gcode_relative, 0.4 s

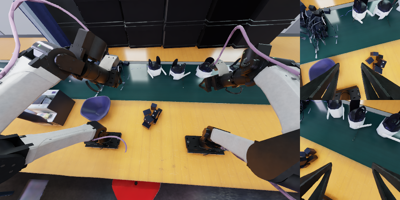R 272 -291 216, 55 27 -79, 40 -92 -3, 90. L 225 189 269, 54 -13 -83, -24 -97 0, 48. Camera -93 -5 594, 54 5 -84, 5 -100 -3

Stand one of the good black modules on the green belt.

T1 G91 G1 X0.4 Y6.8 Z-34.6 A2.7 B-4.9 C9.7 S89.5
T2 G91 G1 X-17.8 Y-47.2 Z-28.5 A-0.5 B-3.3 C-3.7 S47.7
